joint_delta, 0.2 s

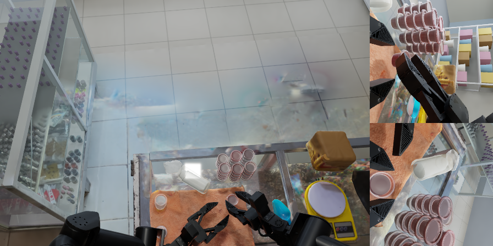R joints -46 -80 80 -132 -67 15 -17, 391 -150 73, 58 49 -64, 64 -76 0, 46. L joints 121 145 59 -107 46 -24 44, 349 -105 64, 63 -75 -21, -76 -65 -1, 55. Camera 75 42 1258, 48 0 -88, 1 -100 1

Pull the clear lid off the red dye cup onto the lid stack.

R500500500500500500500495 L501506502505503501501498
